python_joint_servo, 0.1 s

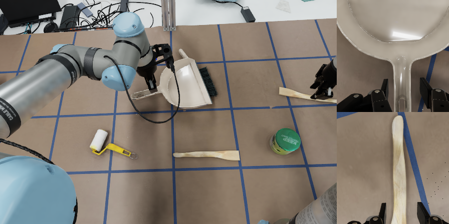R joints 60 -62 101 -130 -90 75, 592 -564 47, 0 0 -100, -96 27 0, 45. L joints -103 -120 -89 -57 85 64, 617 69 107, 1 -7 -100, -97 -25 1, 46. Camera 178 -17 824, 41 4 -91, -2 -100 -5
right.servo_j([1.043, -1.076, 1.755, -2.266, -1.564, 1.317])
right.gripper.move(0.045)
left.servo_j([-1.804, -2.097, -1.557, -0.992, 1.480, 1.111])
left.gripper.move(0.046)

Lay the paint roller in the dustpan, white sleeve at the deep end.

left.servo_j([-1.805, -2.092, -1.555, -0.994, 1.480, 1.111])
left.gripper.move(0.045)
